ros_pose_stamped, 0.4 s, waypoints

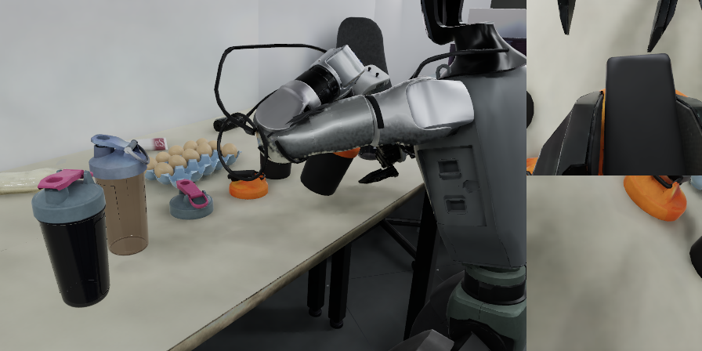R 246 -102 63, 52 80 -31, 82 -38 42, 82. L 198 -2 179, 16 -70 -70, -90 19 -40, 29. Camera -230 706 411, 63 -68 -37, -73 -68 0
right_pose: {position: {x: 0.2463, y: -0.1018, z: 0.0632}, orientation: {x: -0.605, y: -0.537, z: -0.567, w: 0.154}}
right_gripper: {position: 0.0820}
left_pose: {position: {x: 0.1981, y: -0.0023, z: 0.1792}, orientation: {x: 0.523, y: -0.758, z: 0.363, w: 0.142}}
left_gripper: {position: 0.0291}

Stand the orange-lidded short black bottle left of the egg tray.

right_pose: {position: {x: 0.2435, y: -0.1724, z: 0.0732}, orientation: {x: -0.713, y: -0.383, z: -0.580, w: 0.089}}
left_pose: {position: {x: 0.2291, y: 0.0673, z: 0.1692}, orientation: {x: 0.688, y: -0.606, z: 0.389, w: 0.094}}
left_gripper: {position: 0.0000}
